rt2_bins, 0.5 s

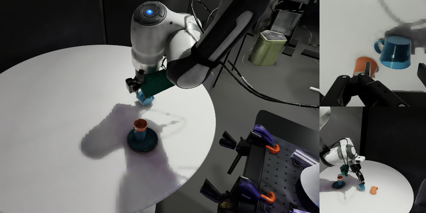R 614 -78 72, 20 -36 -91, 54 82 -21, 75. Camera 338 429 519, 28 -68 -68, -88 -46 10

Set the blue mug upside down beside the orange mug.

0 124 130 104 128 128 126 47
